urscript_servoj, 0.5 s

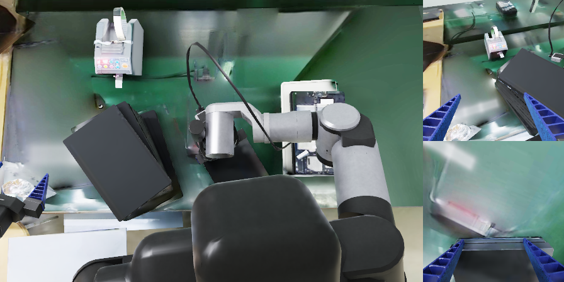R joints -63 -26 76 -93 -58 82 -30, 276 -29 24, 2 1 -100, 37 -93 0, 94. L joints 65 51 69 -130 126 51 136, 251 414 357, 76 -32 -57, -38 -92 1, 103. Camera 133 22 1122, 16 -2 -99, -15 -99 0
servoj([-1.1050, -0.4528, 1.3195, -1.6307, -1.0091, 1.4261, -0.5195]) # right
rq_move(24) # right
servoj([1.1326, 0.8898, 1.2007, -2.2645, 2.1966, 0.8963, 2.3728]) # left
rq_move(0) # left

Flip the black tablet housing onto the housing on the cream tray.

servoj([-1.0993, -0.5492, 1.3224, -1.8719, -0.9000, 1.4406, -0.3871]) # right
rq_move(23) # right
